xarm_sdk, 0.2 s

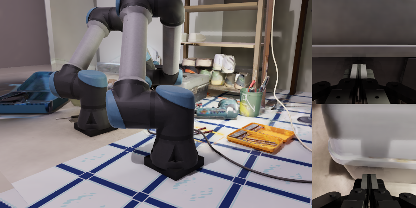R 471 297 77, 62 16 -77, 26 -97 1, 1. L 621 391 77, 19 -92 -35, -98 -20 0, 1. Camera -586 -743 414, 68 69 -26, 71 -70 0
right.set_servo_cartesian([471.5, 297.0, 76.8, 179.6, -39.9, 15.3])
right.set_gripper_position(13)
left.set_servo_cartesian([621.4, 390.7, 76.9, 179.9, -69.7, -78.1])
left.set_gripper_position(11)

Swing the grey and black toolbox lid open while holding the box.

right.set_servo_cartesian([473.5, 297.3, 75.7, 179.5, -39.9, 15.4])
right.set_gripper_position(0)
left.set_servo_cartesian([622.3, 386.8, 79.0, 180.2, -69.6, -78.6])
left.set_gripper_position(4)
